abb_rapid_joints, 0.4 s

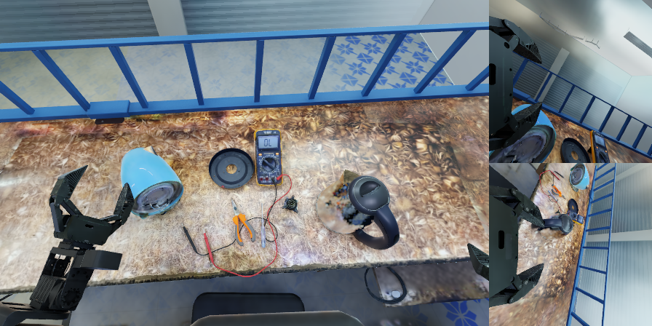R joints 22 -25 -72 -151 5 75 97, 269 -447 257, 76 31 -57, 38 -93 0, 95. L joints 57 36 33 -149 -16 7 5, 402 325 263, 99 -14 4, -4 -49 -87, 95. Camera 160 19 747, 47 0 -88, 1 -100 0
T_ROB_R: MoveAbsJ [21.5,-24.8,-71.5,-150.8,5.1,75.3,97.0], vmax, fine, tool0;
T_ROB_R: g_MoveTo 94.6;
T_ROB_L: MoveAbsJ [56.7,35.9,32.8,-149.0,-15.6,7.3,4.8], vmax, fine, tool0;
T_ROB_L: g_MoveTo 94.6;

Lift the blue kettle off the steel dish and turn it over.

T_ROB_L: MoveAbsJ [56.3,36.4,13.4,-139.7,-3.8,-5.4,25.8], vmax, fine, tool0;
